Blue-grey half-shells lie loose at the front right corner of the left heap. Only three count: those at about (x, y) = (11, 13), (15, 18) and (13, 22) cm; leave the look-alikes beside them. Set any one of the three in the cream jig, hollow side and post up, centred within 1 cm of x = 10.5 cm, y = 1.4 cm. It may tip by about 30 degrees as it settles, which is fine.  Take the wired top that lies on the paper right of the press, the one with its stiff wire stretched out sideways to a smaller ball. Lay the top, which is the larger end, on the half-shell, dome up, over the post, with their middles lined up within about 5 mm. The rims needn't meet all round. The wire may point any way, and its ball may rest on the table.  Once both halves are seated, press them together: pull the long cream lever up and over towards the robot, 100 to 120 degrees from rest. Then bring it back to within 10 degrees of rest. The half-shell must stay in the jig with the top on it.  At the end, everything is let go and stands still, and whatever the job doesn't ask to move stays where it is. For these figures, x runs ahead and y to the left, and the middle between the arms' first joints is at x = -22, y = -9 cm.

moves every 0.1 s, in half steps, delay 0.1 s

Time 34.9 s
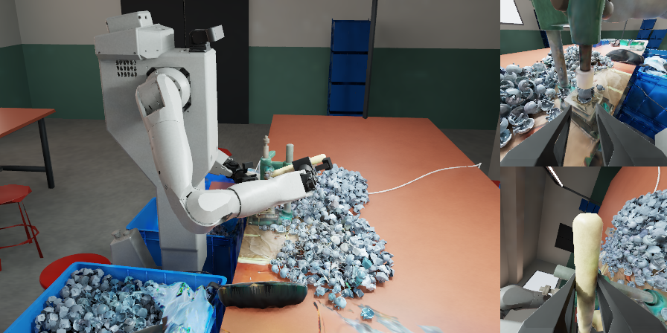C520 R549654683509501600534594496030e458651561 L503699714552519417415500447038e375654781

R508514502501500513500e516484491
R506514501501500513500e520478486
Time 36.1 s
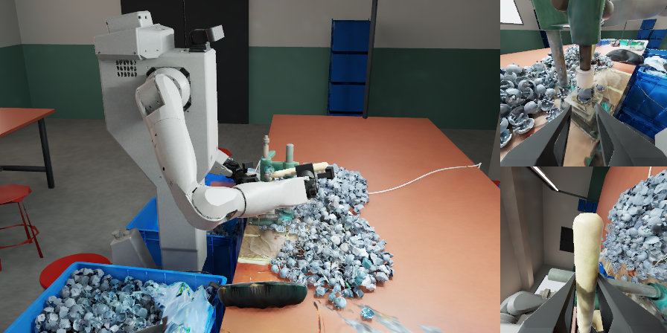C520 R551659682509501600521598497034e462647559 L503699714552519417415500447038e375654781

R500494502502500500514
hold
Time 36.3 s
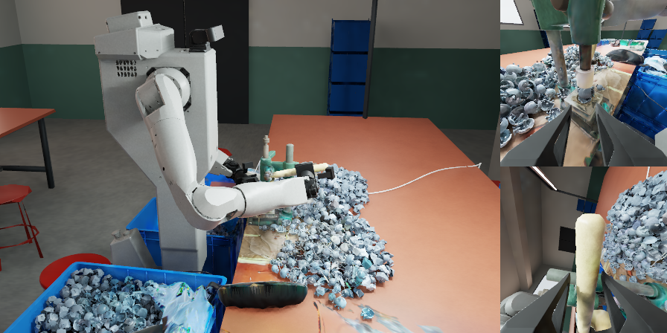C520 R551659682509501600522598497050e462647559 L503699714552519417415500447038e375654781

hold
hold
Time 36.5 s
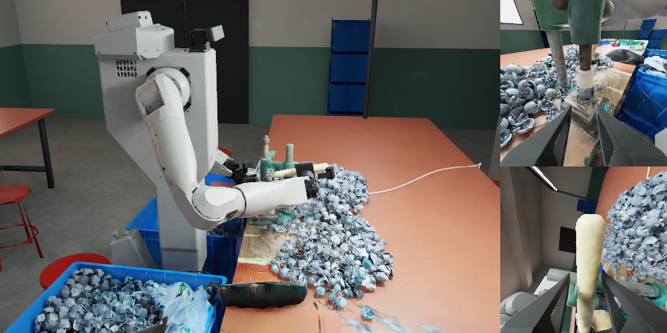C520 R551659682509501600522598497050e462647559 L503699714552519417415500447038e375654781

hold
R496500472
R495500450
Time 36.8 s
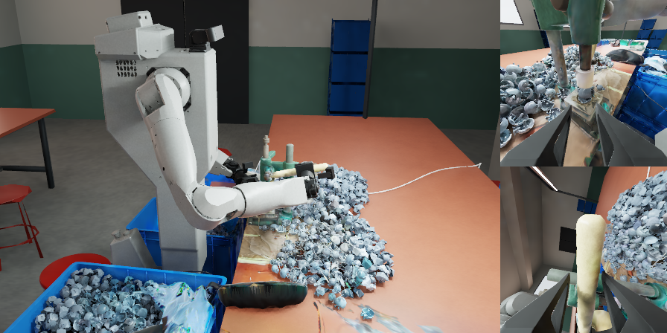C520 R551659682509500600521598498050e461647558 L503699714552519417415500447038e375654781

R495504439
R499508461
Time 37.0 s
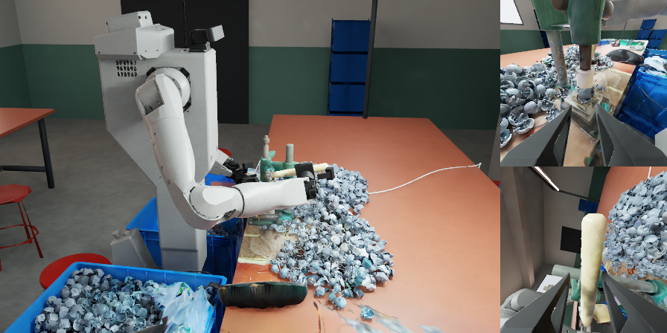C520 R550658677509500600521598499050e460645556 L503699714552519417415500447038e375654781

R496506472e501470476
R495502476e504468474
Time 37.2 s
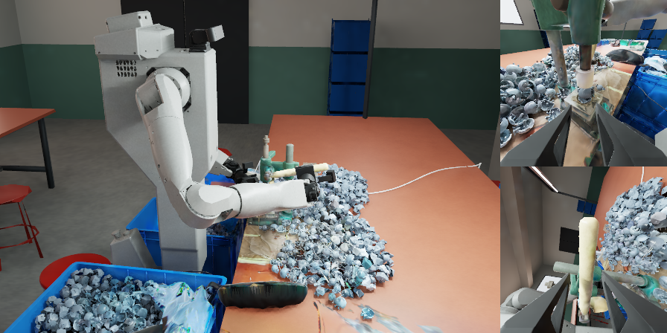C520 R550659673509500600521598498050e459643553 L503699714552519417415500447038e375654781

R500498471
R507490469
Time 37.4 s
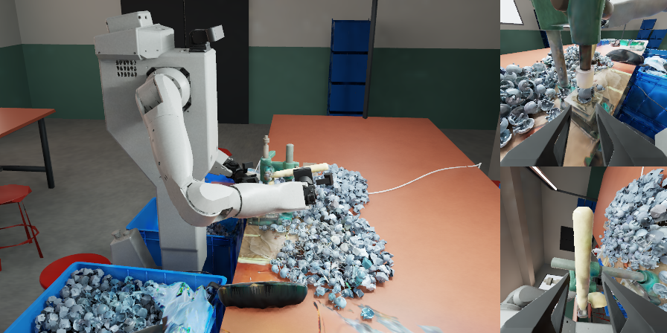C520 R548661672508501600520598498050e459641552 L503699714552519417415500447038e375654781

R503496478
R500502484
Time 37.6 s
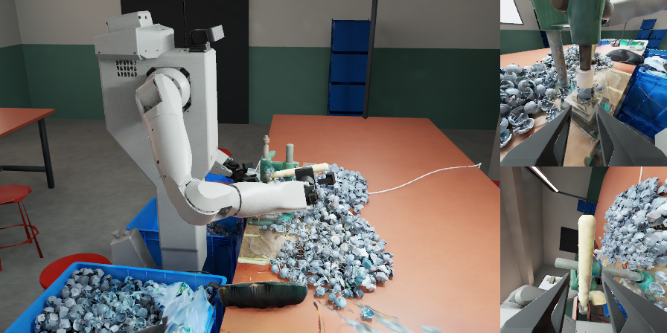C520 R550659668510500600521598498050e458639550 L503699714552519417415500447038e375654781

R498502483e506476483
R496502483e506472481
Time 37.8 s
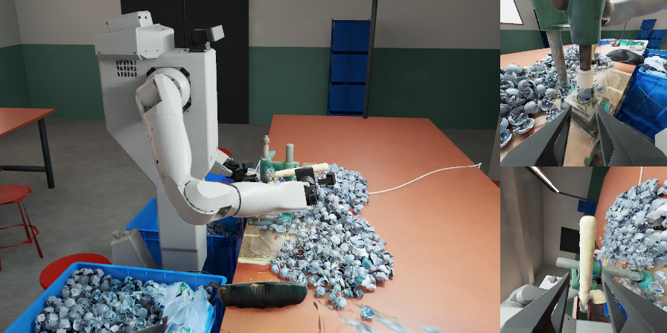C520 R549659668509500600521598498050e458639550 L503699714552519417415500447038e375654781

R505498479
R509490486
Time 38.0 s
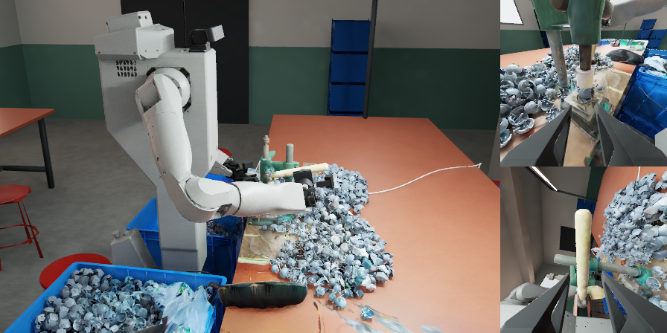C520 R548661666508501600520598497050e459636548 L503699714552519417415500447038e375654781

R503496497
hold
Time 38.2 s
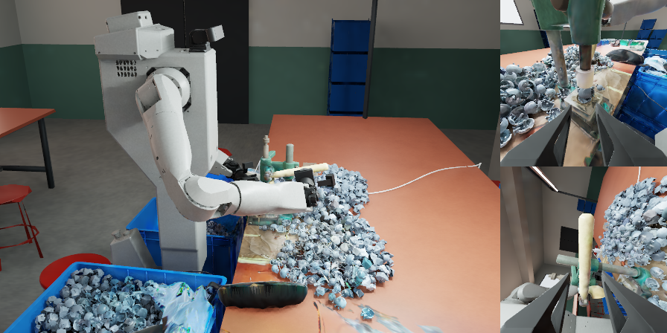C520 R549660665509501600521598497050e459636547 L503699714552519417415500447038e375654781

hold
hold
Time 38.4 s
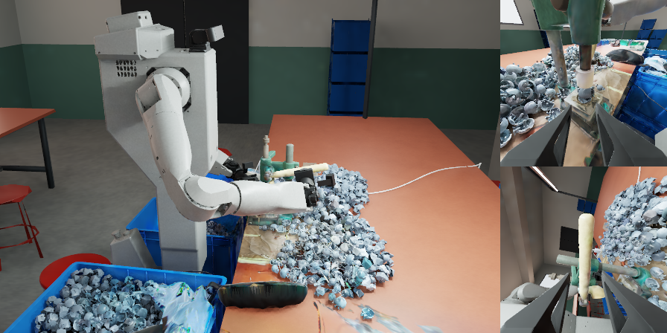C520 R549659665509501600521598497050e459636547 L503699714552519417415500447038e375654781

hold
hold
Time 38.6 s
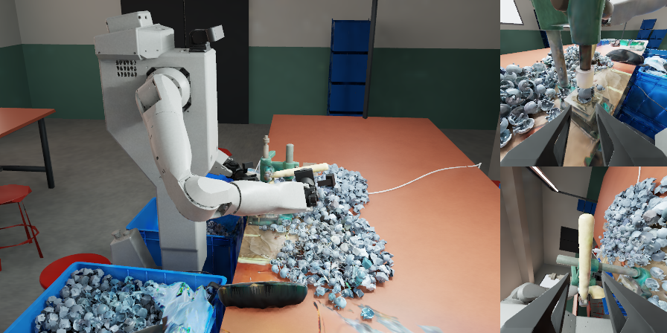C520 R549659665509501600521598497050e459636547 L503699714552519417415500447038e375654781

hold
hold
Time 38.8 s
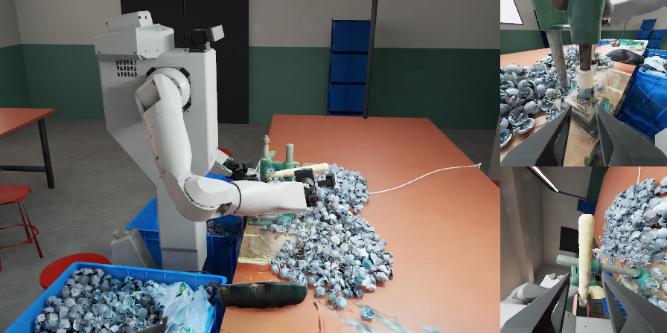C520 R549659665509501600521598497050e459636547 L503699714552519417415500447038e375654781

hold
hold
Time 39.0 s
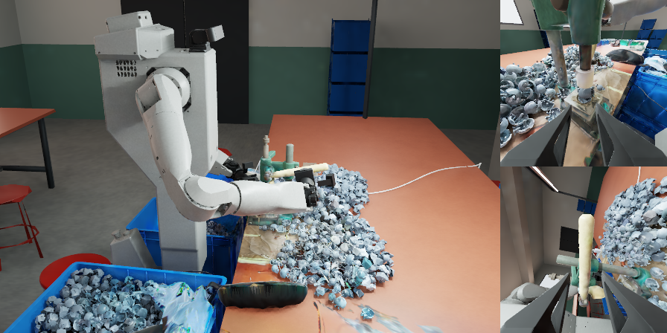C520 R549659665509501600521598497050e459636547 L503699714552519417415500447038e375654781

hold
hold
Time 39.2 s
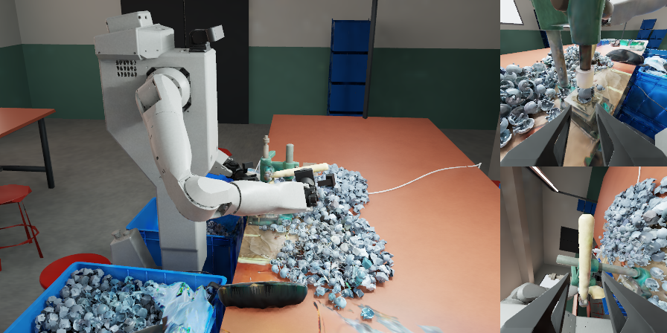C520 R549659665509501600521598497050e459636547 L503699714552519417415500447038e375654781

hold
